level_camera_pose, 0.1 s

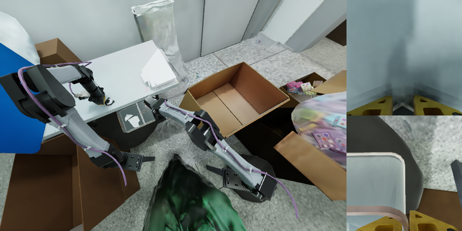R -146 652 263, -24 96 12, 40 21 -89, 2. L -520 546 349, -22 97 -9, -15 6 99, 13. Camera 559, -6 92 40, 100 6 0
R463663316476596512540521411002 L370636337478597491485506599013

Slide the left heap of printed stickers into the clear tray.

R463663316476596512540521411000 L379639342483598501512501599013
